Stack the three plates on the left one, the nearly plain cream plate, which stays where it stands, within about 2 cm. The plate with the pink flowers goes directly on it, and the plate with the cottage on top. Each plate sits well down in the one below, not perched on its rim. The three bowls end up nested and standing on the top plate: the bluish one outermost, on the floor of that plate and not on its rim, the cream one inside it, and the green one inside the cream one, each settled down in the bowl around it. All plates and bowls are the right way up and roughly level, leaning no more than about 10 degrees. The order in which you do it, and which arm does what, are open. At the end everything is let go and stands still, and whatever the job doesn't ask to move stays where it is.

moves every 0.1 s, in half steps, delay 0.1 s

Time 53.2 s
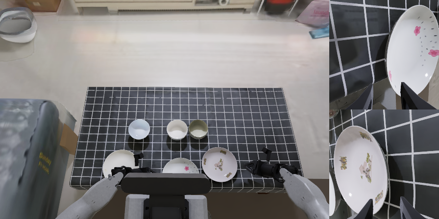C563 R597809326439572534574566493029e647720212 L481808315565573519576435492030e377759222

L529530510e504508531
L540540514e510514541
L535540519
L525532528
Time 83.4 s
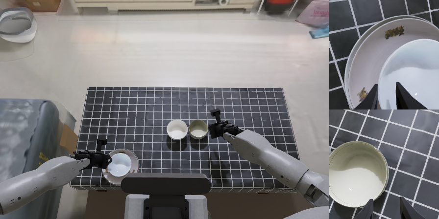C563 R556802376475584548594509534029e639725272 L426801333533591525593474474028e342700254

L551464539501504504500
L560476535502506502500
L564482534502506502500
L561484539
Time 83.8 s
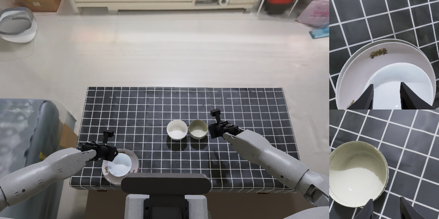C563 R556802376475584548594509534029e639725272 L436795341531592526593477471029e344704261

L567484542502506502500
L545490530
L543494529e523534535
L550496533499504504500
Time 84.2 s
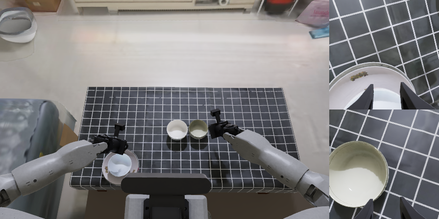C563 R556802376475584548594509534029e639725272 L446792347532591526592477468029e348710269

L557500538499504506500
L553500521
L552494525502504500500
L550496535501504504500
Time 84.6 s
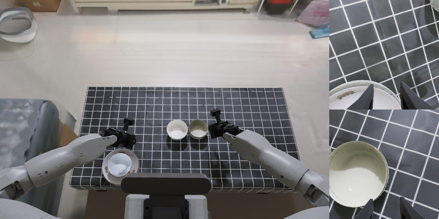C563 R556802376475584548594509534029e639725272 L456791353531592525592479466029e355716278

L556494546501504506500
L553492529
L554494527502506500500e532502552
L552498533501506504500e539498559
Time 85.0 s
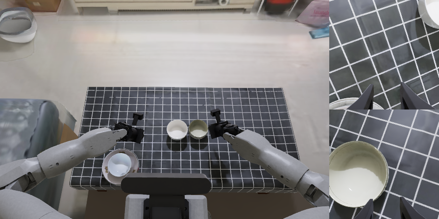C563 R556802376475584548594509534029e639725272 L466791360529592525591481464029e362720287

L555494550503504505500
L549486539
L551492531502504502500
L552504533499504504500e547492559
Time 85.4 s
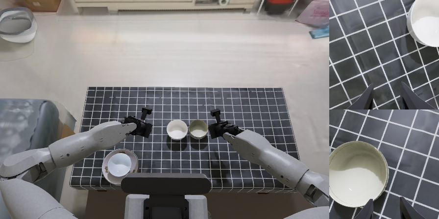C563 R556802376475584548594509534029e639725272 L475790367528592526591483461029e369721297

L557508542501504506500e555486569
L548492533
L550490537504504501500
L546506534
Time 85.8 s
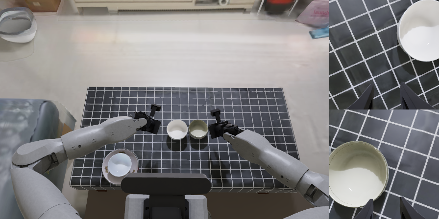C563 R556802376475584548594509534029e639725272 L485791372527593525590485459029e377720307

L536518534501502504500e544490542
L531514517e533484536
L527506518
L519502526
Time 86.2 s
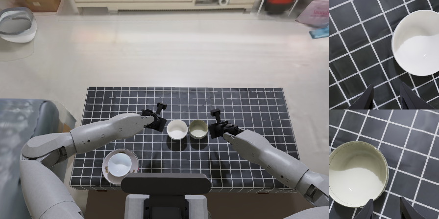C563 R556802376475584548594509534029e639725272 L490795376525594525589487457029e384720313

L512512519502500502500
L510516510
L511514506
L507512504
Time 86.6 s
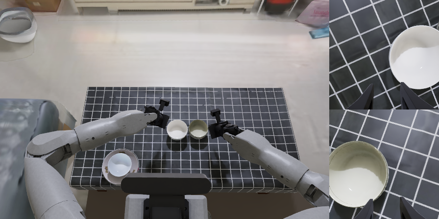C563 R556802376475584548594509534029e639725272 L493795381526593526590487458029e387720315

L502516502
L502518502
L500520502
L500514500
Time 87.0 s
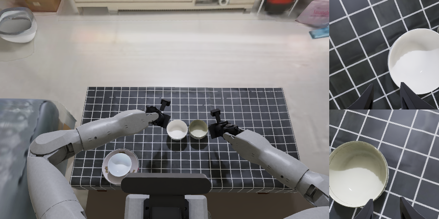C563 R556802376475584548594509534029e639725272 L495798382525593526590488457029e389721316

L498508498
L498504500
L498504500
L496504499
L496504499
L496504499
L498504498
hold
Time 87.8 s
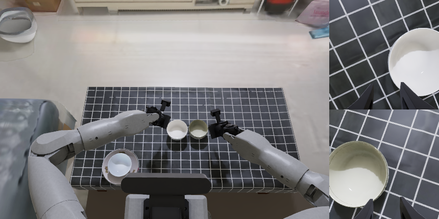C563 R556802376475584548594509534029e639725272 L495798382525593526590488457029e390722316

hold
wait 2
L502508502
L505518503
L513540505
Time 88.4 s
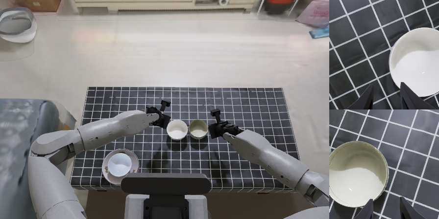C563 R556802376475584548594509534029e639725272 L494799382525593526590488457029e390722316

L522556504
L522560504
L522554503
L517540506e526534495
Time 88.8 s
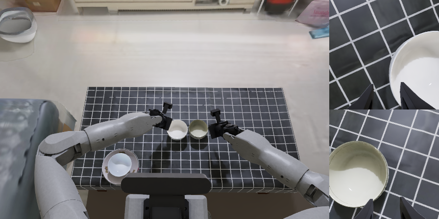C563 R556802376475584548594509534029e639725272 L497809383525593526590488457029e395726316

L512530509e522532492
L510524502
L506518499
L504506501500500500471
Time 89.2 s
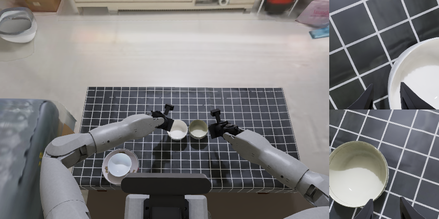C563 R556802376475584548594509534029e639725272 L499816385525593526590488458029e398731315

L504500501500500500471
L502498500500500500485
hold
hold
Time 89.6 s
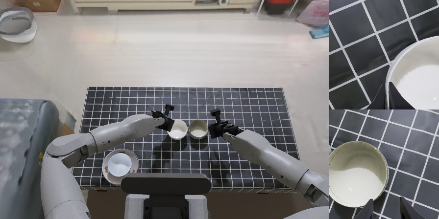C563 R556802376475584548594509534029e639725272 L500816385525593526590488458004e399731316

hold
L500484502
L500472500
L496450499
L499428504
L495428515
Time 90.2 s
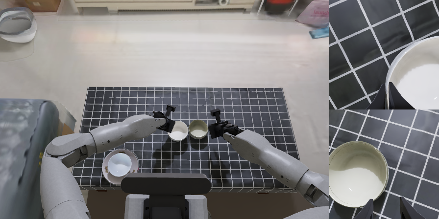C563 R556802376475584548594509534029e639725272 L501811381524594523589488456004e398730316

L492440519
L496466509
L500486500
L500494500
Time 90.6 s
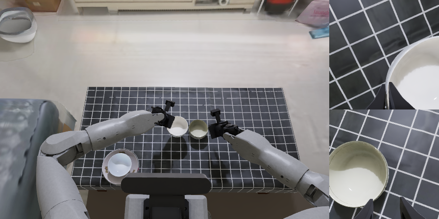C563 R556802376475584548594509534029e639725272 L500803384524594525589489457004e396727317

L500494502
L500494502
L499494504
L499496504
L501496504
L502496502
L502496502
hold
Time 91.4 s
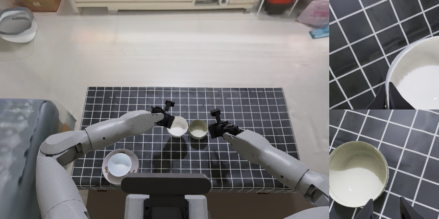C563 R556802376475584548594509534029e639725272 L499803384524594526589489457004e395727317

hold
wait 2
R499508506 L493492494
R495514513 L488484489
R491530525 L471464482
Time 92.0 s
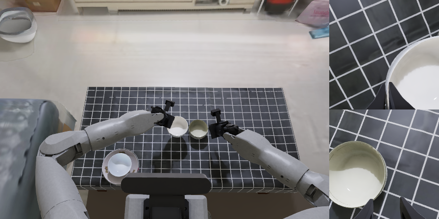C563 R558803376476584548594508533029e639726272 L499802383525594525589488457004e394726316

R479540530 L459448479e451456492
R481530523 L466458487e460456498
R482524517 L459460490
R486522520 L451458482
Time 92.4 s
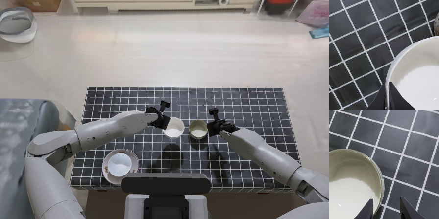C563 R554810381475584548594509534029e634731276 L492793380524594526590489458004e385719314

R488520520 L456460464
R494520517 L441476467
R489518512 L433486468
R485516511 L434490462
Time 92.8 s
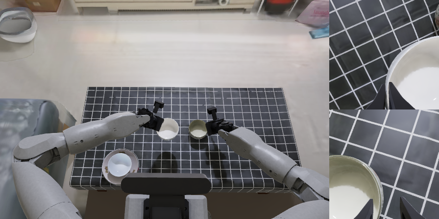C563 R555813384476584548594508533029e632732278 L485787373525593525589488457004e377715309

R490512508 L433498460
R494506507 L434506456
R494502507 L430510453
R497502505 L450512467
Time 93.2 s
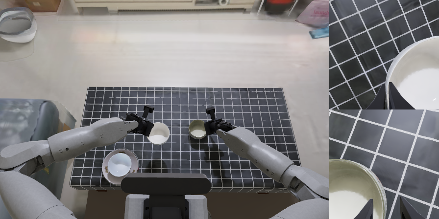C563 R553816386476584548594508533029e630734279 L472786365525593526589488457004e366712300

R495500503500500502471 L450510467
R496500501500500500471 L442508464
R498498502500500500484 L441506451
L448510467
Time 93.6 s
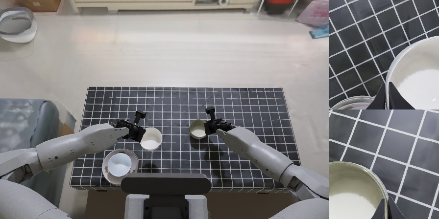C563 R553816386475584548594509533004e630734279 L463786358526593526589487456004e359709291

L443512468
L442508464
L441506451
L448510465e473494445
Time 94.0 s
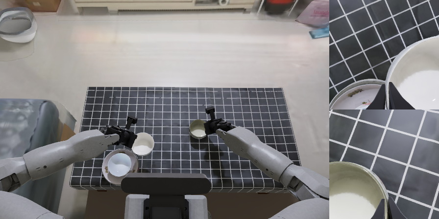C563 R553816386475584548594509533004e630734279 L453786351526593526589487456004e352706281

L444512466e473494443
L441512457
L440512445
L446510464
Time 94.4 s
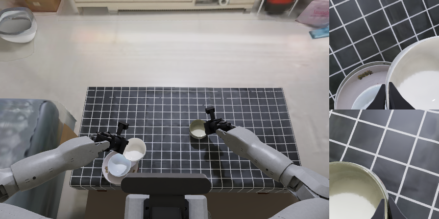C563 R553816386475584548594509533004e630734279 L445787345526593525589487456004e347703272

R498490500 L445512470
R498480500 L444512464
R502478498 L448514455
R500462500 L447526462
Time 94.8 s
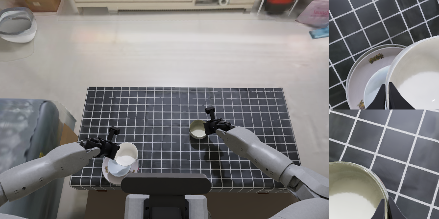C563 R553816385476585547594508533004e630734279 L435788340526593526589487456004e343699262

R499452504 L458532475
R506448509 L473530480
R504460511 L485522485
R501472504 L490522490
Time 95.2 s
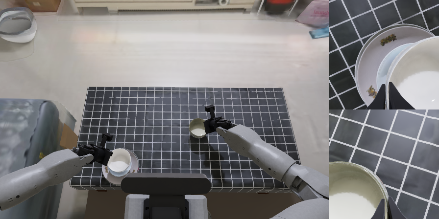C563 R552809385476585547594508533004e632732279 L428793335525593526590488457004e341696255

R500478502 L493524493
R500480502 L493524494
R503478505 L495524493
R503478505e509482504 L499522494e503516496
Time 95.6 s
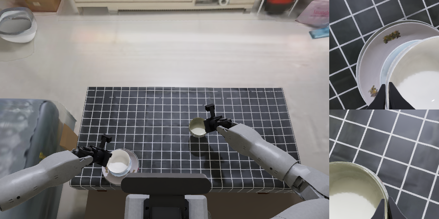C563 R552806385475585547594509534004e632730279 L426796334524593526590488458004e341697255

R503482505e509482506 L499516494e501514494
R502482509 L500520490
R502486509 L500530480
R501490506 L501522484
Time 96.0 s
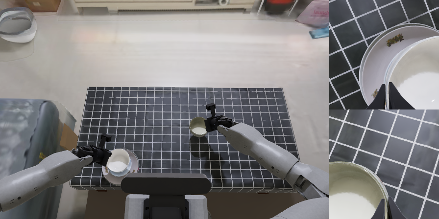C563 R552805385476585547594508533004e633729280 L425798334524593526590489458004e341698254

R499492504 L502510492
R499492504
R499492504
R501496504 L502504498
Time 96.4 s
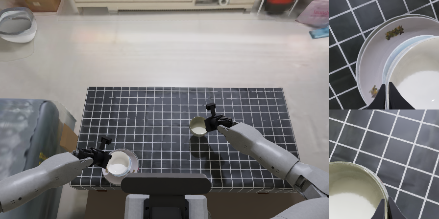C563 R552804385476585547594508533004e633729280 L425799333524594525590488458004e341698254

L502504498
L502504498
hold
hold
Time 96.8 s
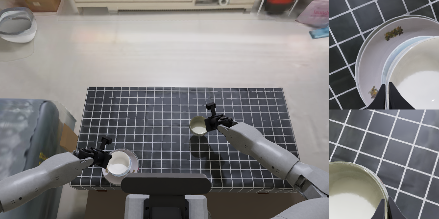C563 R552804385476585547594509533004e633728280 L425799334524594526590488458004e341699254

hold
R493492496500498500496 L500506498
R485484493500496500496 L500512498
R466468485500490500496 L502518498
R453454480500488500496 L502522498
R466466487500492500496 L502514498
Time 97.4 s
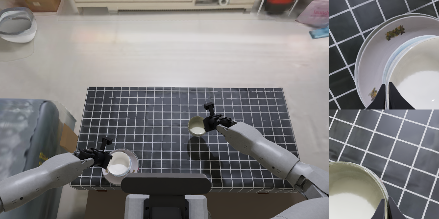C563 R547799383473585546592509538004e634728280 L426802333524594526590488458004e342700255

R460470484500490500496 L500508500
R450472475500488498496 L500506500
R446472473500488498496e496488520 L500508500
R435476470500488502496e493490523 L500506498500500500514
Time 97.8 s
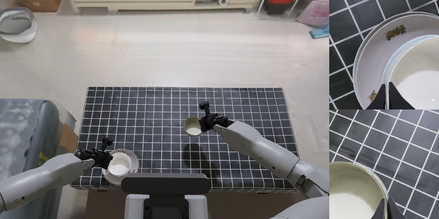C563 R540793379471584545590508543004e633726282 L426804333524594526590488458004e342700256

R431474478500488500496 L500502500500500500509
R430482475500488500496 L500502498500502500506
R425488468500488500496 L498502498
R424498462498488500496 L496502497
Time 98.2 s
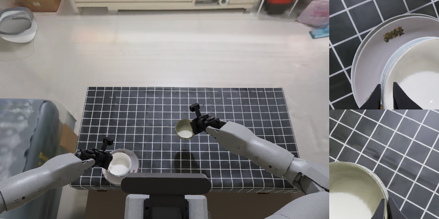C563 R528789375467584543586508550004e631727286 L426804334525593526589488457013e342701256

R422500461498488500496
R448500475500492502496e485496525
R448498475500490502496e486492528 L498498498
R441490478500490500496 L498496500
